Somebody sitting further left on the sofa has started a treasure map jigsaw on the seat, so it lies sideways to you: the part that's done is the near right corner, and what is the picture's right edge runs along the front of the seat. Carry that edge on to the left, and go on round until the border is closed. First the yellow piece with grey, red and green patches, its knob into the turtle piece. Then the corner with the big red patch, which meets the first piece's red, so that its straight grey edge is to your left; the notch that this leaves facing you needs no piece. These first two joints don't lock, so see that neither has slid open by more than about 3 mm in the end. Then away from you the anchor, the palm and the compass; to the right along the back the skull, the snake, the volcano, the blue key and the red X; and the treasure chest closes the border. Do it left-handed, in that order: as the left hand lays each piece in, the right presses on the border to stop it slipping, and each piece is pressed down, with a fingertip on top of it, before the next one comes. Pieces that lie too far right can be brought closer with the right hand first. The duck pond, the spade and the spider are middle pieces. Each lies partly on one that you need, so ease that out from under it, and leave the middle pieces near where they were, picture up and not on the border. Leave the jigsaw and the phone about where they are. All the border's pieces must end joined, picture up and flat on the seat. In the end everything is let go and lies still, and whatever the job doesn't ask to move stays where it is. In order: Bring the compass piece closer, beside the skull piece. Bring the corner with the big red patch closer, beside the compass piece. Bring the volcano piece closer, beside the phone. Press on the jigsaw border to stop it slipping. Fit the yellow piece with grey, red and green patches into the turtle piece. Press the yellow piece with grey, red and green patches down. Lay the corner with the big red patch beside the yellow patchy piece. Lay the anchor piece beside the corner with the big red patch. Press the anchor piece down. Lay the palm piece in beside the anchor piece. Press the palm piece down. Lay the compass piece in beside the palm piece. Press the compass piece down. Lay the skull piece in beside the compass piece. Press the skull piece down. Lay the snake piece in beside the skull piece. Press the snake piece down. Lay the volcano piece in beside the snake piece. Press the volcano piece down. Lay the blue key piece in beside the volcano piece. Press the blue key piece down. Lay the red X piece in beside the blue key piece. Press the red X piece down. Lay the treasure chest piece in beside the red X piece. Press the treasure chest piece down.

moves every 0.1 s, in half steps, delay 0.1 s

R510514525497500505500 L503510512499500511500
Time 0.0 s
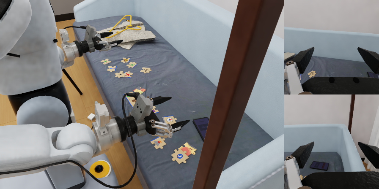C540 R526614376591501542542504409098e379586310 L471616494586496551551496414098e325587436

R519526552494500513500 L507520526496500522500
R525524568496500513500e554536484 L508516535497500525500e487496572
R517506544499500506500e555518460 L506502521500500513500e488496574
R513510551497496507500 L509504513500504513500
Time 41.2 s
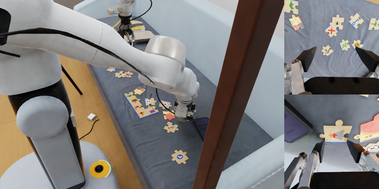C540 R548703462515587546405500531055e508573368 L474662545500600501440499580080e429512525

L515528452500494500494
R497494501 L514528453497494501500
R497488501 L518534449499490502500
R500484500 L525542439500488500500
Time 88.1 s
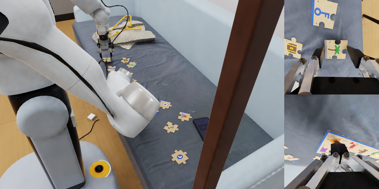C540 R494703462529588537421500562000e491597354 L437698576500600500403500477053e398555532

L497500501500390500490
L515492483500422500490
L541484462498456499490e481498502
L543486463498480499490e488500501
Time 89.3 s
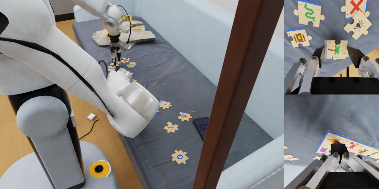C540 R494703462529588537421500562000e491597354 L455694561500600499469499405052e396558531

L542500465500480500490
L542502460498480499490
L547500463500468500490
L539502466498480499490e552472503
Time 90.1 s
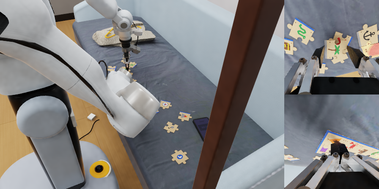C540 R494703462529588537421500562000e491597354 L473694546501600499507499400052e412555529

L542504469502470501490e559486484
L538502472502482501490
L535504479502484501490
L533508478501476503490
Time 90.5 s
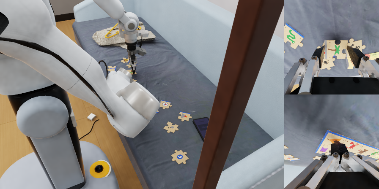C540 R494703462529588537421500562000e491597354 L481695540501600499523499403052e421553527

L538508467500478500490e541506480
L532512475502486501490
L520516490502488501490
L514516489500490500490
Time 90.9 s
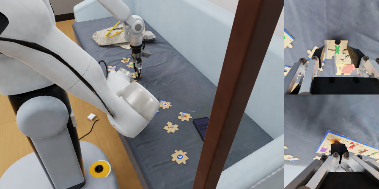C540 R494703462529588537421500562000e491597354 L487697535501600499537499407052e427555523

L511514492500492500490e528502484
L512512494502494501490e532496484
L510508498504496502490
L510508498502494501490
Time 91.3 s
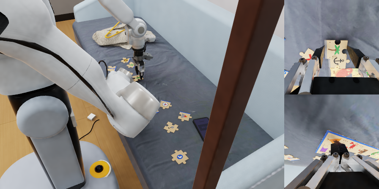C540 R494703462529588537421500562000e491597354 L490699532500600499543499410052e431556521

L508508497500494500490
L507508495500494500490e522498486
L504506497e520494490
L500500504
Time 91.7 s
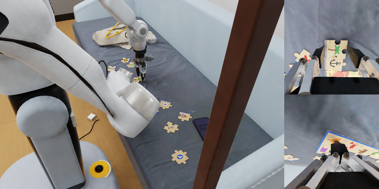C540 R494703462529588537421500562000e491597354 L492701531500600498547498412052e434557519

L499498506
L500500504
L498500504
L498500504
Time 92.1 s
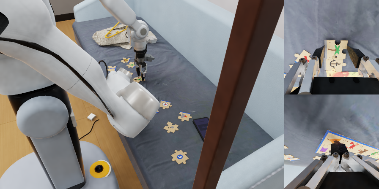C540 R494703462529588537421500562000e491597354 L492701531500600499547499411052e435556518

hold
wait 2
L501500503502502496490
L501500503503504495490
L496502500
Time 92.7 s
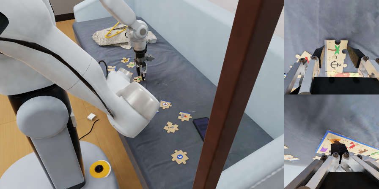C540 R494703462529588537421500562000e491597354 L492701532502600500546499411052e435556519

L498504499
Le514494494
Le514492494
hold
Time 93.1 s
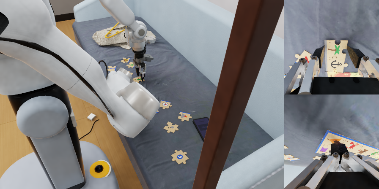C540 R494703462529588537421500562000e491597354 L491702531502600500546499411052e435555519

L504500500
L504500500
hold
hold
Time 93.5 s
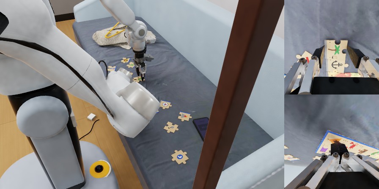C540 R494703462529588537421500562000e491597354 L491701532502600500545499411052e436555518

hold
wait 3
L498500499
L499498497
hold
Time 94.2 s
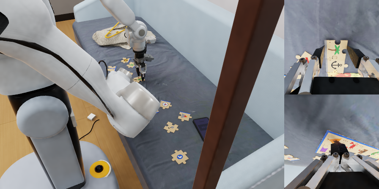C540 R494703462529588537421500562000e491597354 L492702531503600500545499411052e436555518

hold
L500500504
L500502504
Le512494493
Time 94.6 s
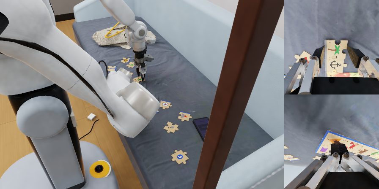C540 R494703462529588537421500562000e491597354 L492701531503600500545499411052e436555518

Le512492493
hold
hold
hold
